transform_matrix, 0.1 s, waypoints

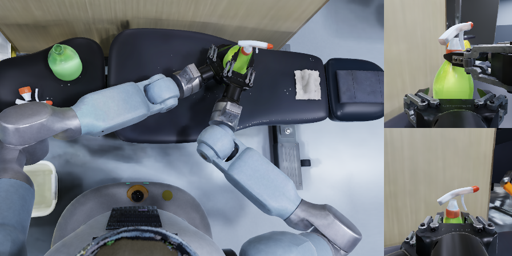R 530 -314 128, 93 -36 -9, -37 -93 1, 38. L 540 -324 51, 46 -86 -21, -88 -47 -1, 104. Camera 140 0 986, 19 -17 -97, -3 -99 16
right matrix: 0.090 -0.366 0.926 0.530 -0.027 -0.931 -0.365 -0.314 0.996 0.008 -0.094 0.128; gripper: 0.038
left matrix: 0.090 -0.883 0.461 0.540 -0.187 -0.470 -0.863 -0.324 0.978 -0.008 -0.207 0.051; gripper: 0.104

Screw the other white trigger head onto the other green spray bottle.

right matrix: 0.092 -0.362 0.928 0.530 -0.028 -0.932 -0.361 -0.314 0.995 0.007 -0.096 0.129; gripper: 0.039
left matrix: 0.093 -0.882 0.462 0.520 -0.190 -0.471 -0.861 -0.286 0.977 -0.008 -0.211 0.060
